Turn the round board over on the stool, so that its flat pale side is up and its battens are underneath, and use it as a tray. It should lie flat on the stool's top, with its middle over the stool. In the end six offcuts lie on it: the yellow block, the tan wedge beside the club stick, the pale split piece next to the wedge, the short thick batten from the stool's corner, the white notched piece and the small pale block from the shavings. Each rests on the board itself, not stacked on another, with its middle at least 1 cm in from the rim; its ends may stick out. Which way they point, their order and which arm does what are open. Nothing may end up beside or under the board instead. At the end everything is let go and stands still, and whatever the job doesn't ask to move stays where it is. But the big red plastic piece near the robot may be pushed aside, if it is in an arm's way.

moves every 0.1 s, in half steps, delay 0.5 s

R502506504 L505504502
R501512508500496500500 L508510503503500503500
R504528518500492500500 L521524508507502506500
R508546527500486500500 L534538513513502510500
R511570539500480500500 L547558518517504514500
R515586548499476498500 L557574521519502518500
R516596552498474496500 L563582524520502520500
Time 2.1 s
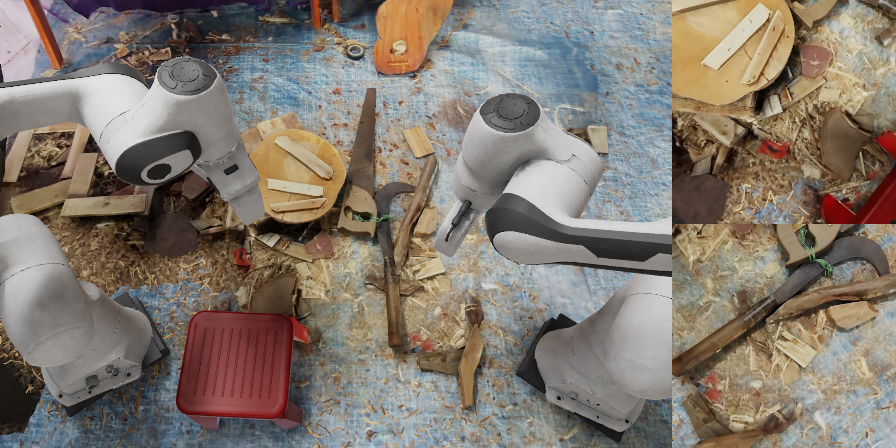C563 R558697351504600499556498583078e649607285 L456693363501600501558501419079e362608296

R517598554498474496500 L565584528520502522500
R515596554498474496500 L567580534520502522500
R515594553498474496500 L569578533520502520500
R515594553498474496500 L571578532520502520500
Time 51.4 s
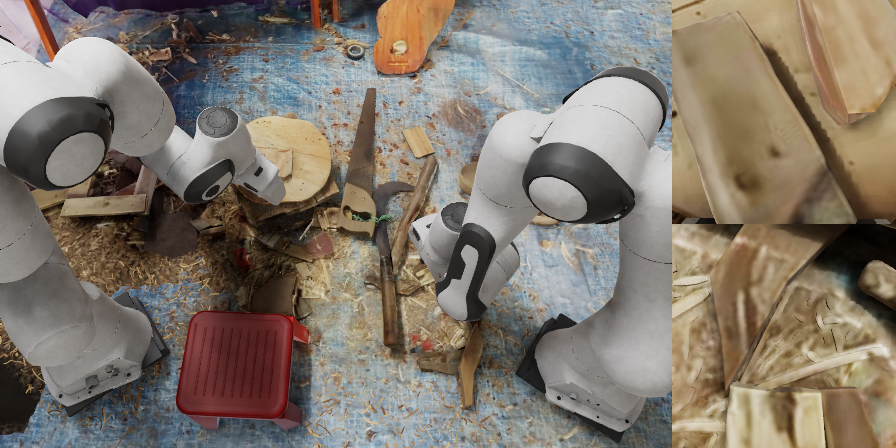C563 R559777357500600500458500591063e580624340 L453750399503599514585505447045e415609341

R501496502 L501500502501500502514
R501496502501500497495 L503500501501500502511
R500496500501500497495 L504502498
R502496499499500498490 L504502498
R501496497499498498490
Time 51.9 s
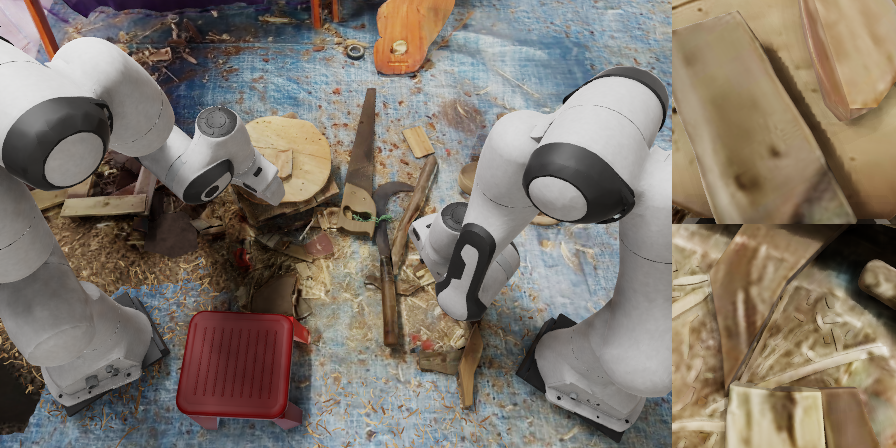C563 R559777357500600500458500591063e580624340 L453750399503599514585505447048e415609340

R501496497499498498490
R501498497499498498490
R501496497499498498495
R501496497499498498490
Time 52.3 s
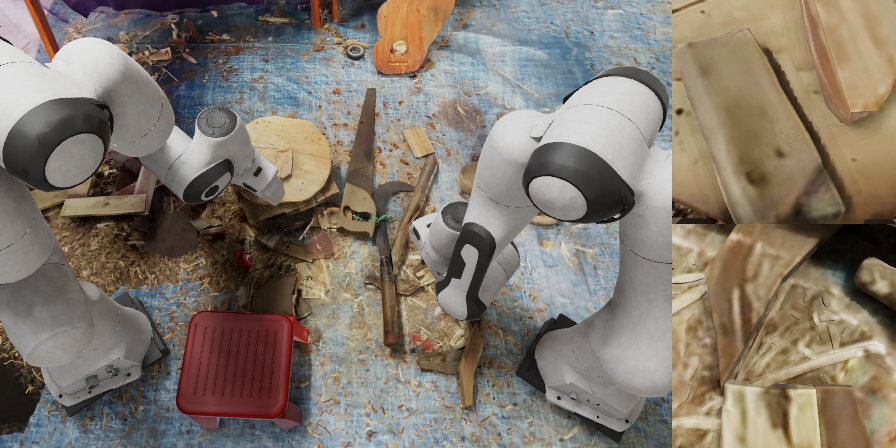C563 R559777357499600500459499591049e580624341 L453750399502599514584505447059e415609340

R499496498499498498490
R499496498499498498495
R499496498499498498490
R499496498499498498495
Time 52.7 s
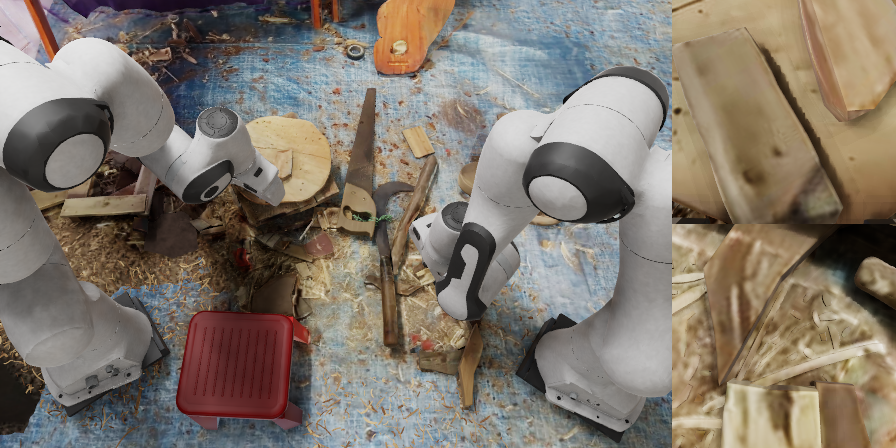C563 R559777357499600500459500591036e580624341 L453750399502599514585506447059e415609340

R499496498499498498495
R499496498499498498495
R499496498499498498505
R499496498
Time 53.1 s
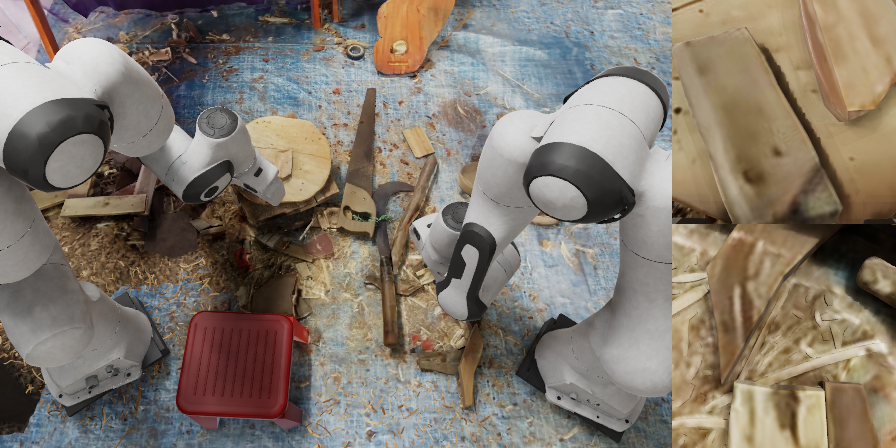C563 R559777357500600500459500591035e580624340 L453750399502599514585506447059e415609340

R499496498
R499496498
R499496498
R499496498
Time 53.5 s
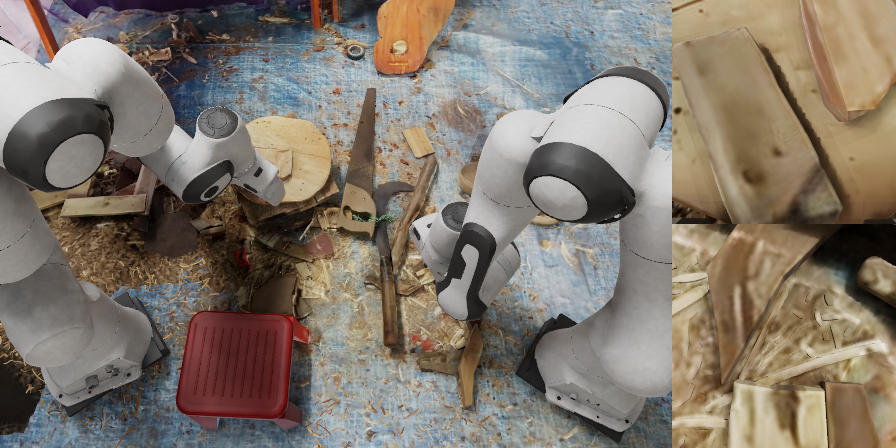C563 R559777357500600500458500591035e580623340 L453750399502599514585506447059e415608340

R499496498
R499490498 L501494502
R500482500 L501486502
R489462509502500499500 L505470498
R479440518 L509454491497500499500
R459424536503504501500 L516450477497500497506
R444414547503506503500 L521450464497502497506
R447422543504506505500 L517460464498502496505
R443434549504508505500 L521480449497502497508
R439448551503508503500 L524496435495502498508
R433460556502510504500 L529510422493502499509
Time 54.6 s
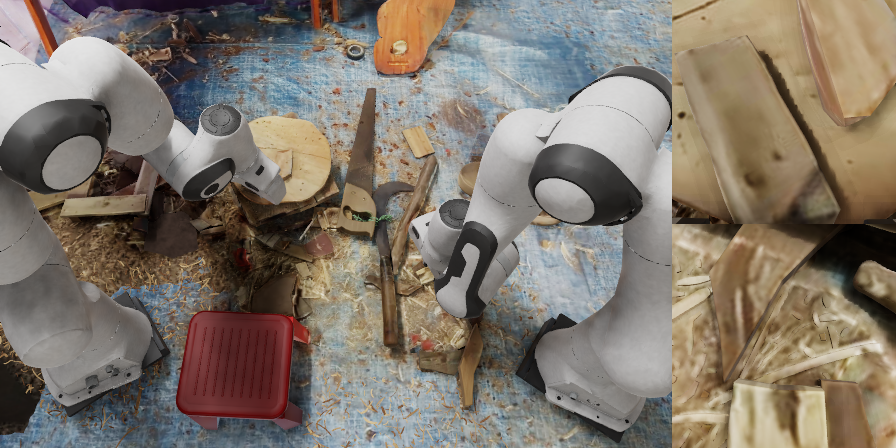C563 R558774358502600499458501591035e582621338 L454748399501599513585507447059e414608338

R426466561502510504500 L534516413493502499505
R425470562502510504500 L534522415493502499505
R425474564502510504500 L534526419493502499500
R425478564503510503500 L534532424493502499500
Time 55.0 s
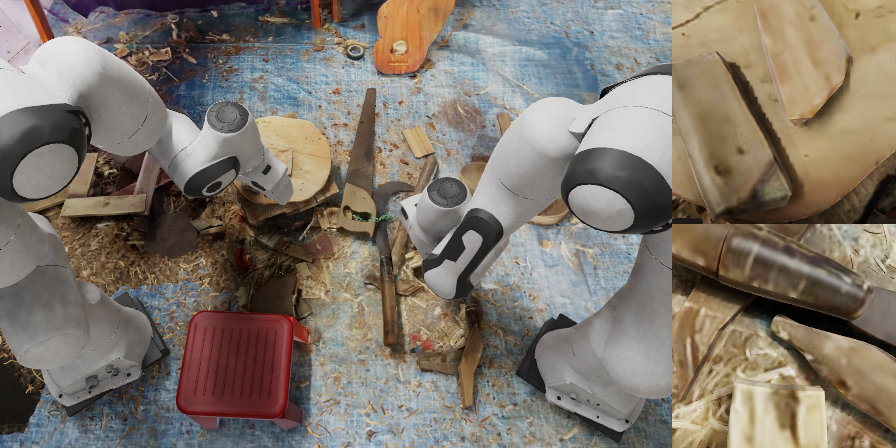C563 R549764366500600500461500592035e587615333 L459745393501599512584506446069e412606335

R425482564503510501500 L535538426493502499500
R424486564503510501500 L536542427493502499500
R422486565501508502500 L536544429493500499500
R422486565501508502500 L539546430493500499500
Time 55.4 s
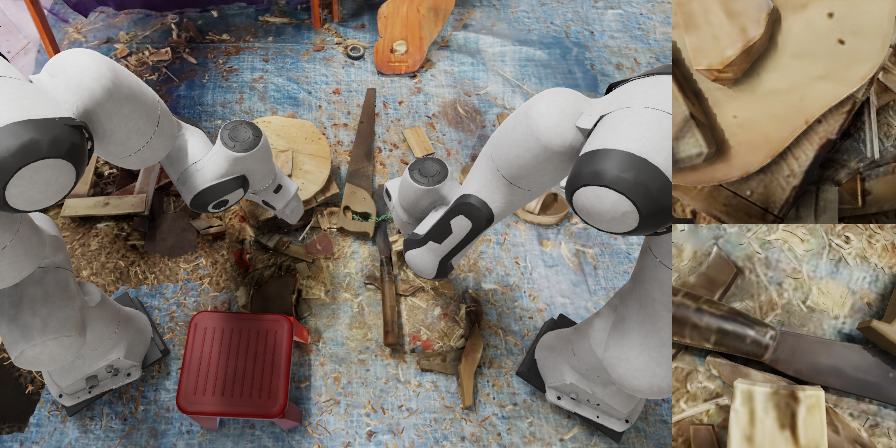C563 R540760373499600501464499593035e587615333 L465747383501600510583505444071e414606333

R422486565501508502500 L543546433495500498500
R422484565502510504500 L546546436495500498500
R421484568502510504500 L549546437495500498500
R421484568502510504500 L547544444
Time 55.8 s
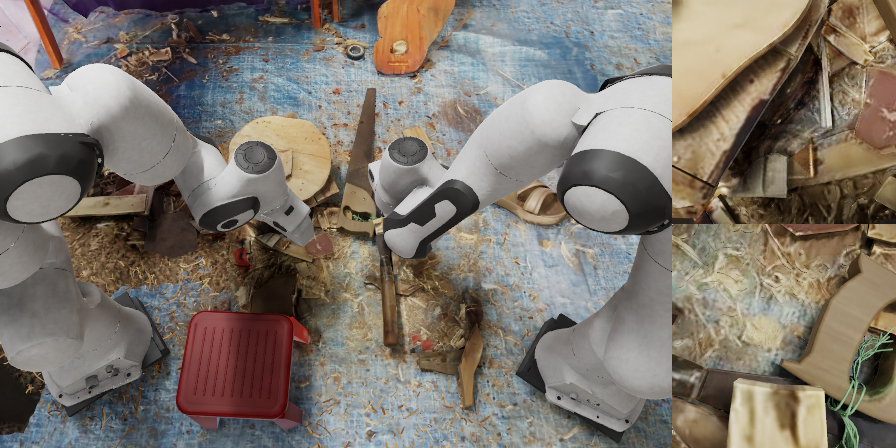C563 R531757382499600501468498595035e585617334 L470751372499600506581504442071e418607332

R421482568502510504500 L543542448497500497500
R418482567502510504500 L534534463
R418482567502510504500 L525528473496500495500
R418482567501510502500 L518518487
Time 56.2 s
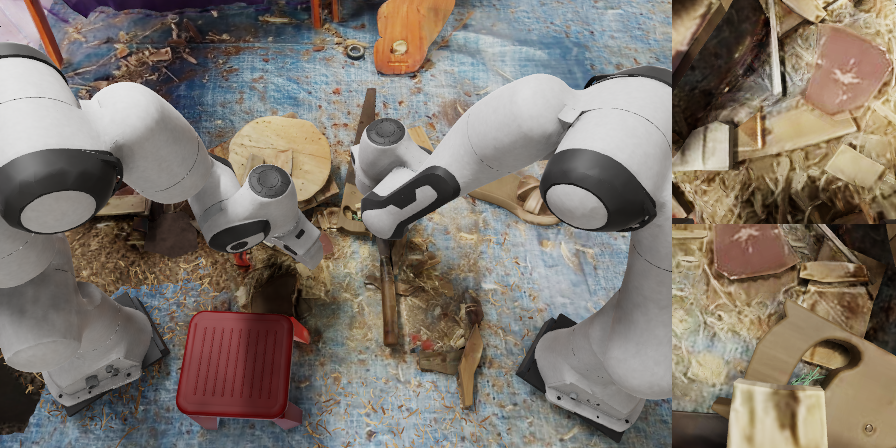C563 R521754390499600502471498596035e582620336 L475756362498600503580503441071e424610331

R418482567501510502500 L514512496
R422482565502508504500 L508508503
R426484559502508504500 L507508506
R435486551502506504500 L504508505
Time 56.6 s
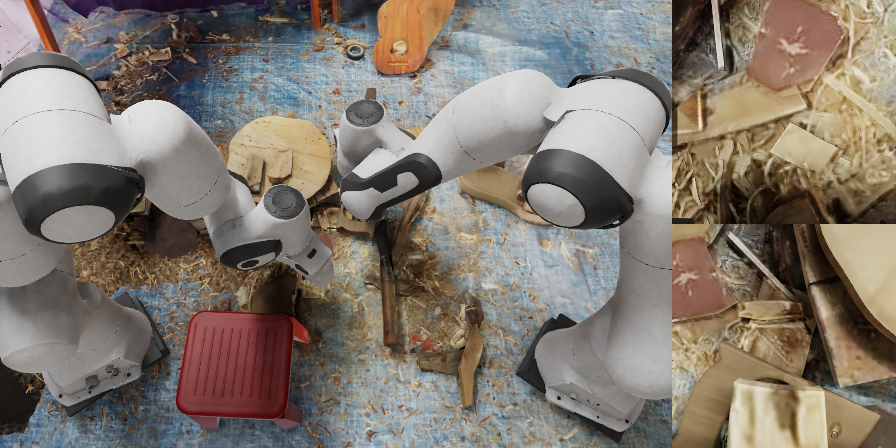C563 R510751400498600503476497597035e578625340 L480760354497600501579503439071e429612330

R453490536502506504500 L504508505
R459490531 L503508503
R464488527 L502506504
R465486524 L501504502
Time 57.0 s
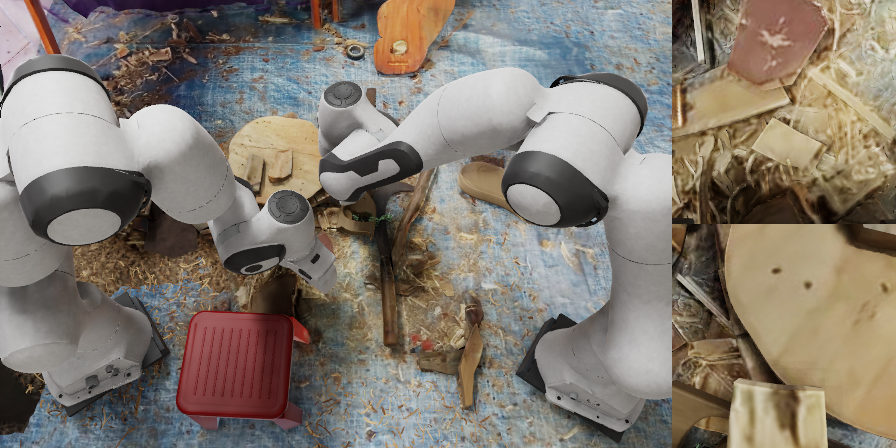C563 R501749408498600503479497598035e574630342 L481761353498600500580502440071e431613331

R465486524
R467486524502504504500
R472488521
R474488520
